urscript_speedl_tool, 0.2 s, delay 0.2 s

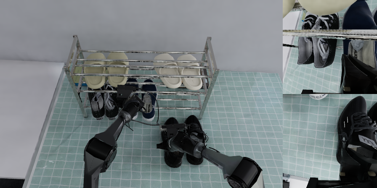R 129 1040 475, -8 95 31, 99 5 11, 9. L -83 976 672, -25 82 51, 96 25 7, 8. Camera 1126, 0 80 61, 100 0 0

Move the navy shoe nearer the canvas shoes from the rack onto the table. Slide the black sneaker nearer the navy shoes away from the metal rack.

speedl(in_tool([-0.031, -0.003, -0.009, 0.01, -0.01, -0.06]), a=5) # right
rq_move(255) # right
speedl(in_tool([-0.119, -0.009, -0.077, 0.00, 0.00, 0.00]), a=5) # left
rq_move(255) # left
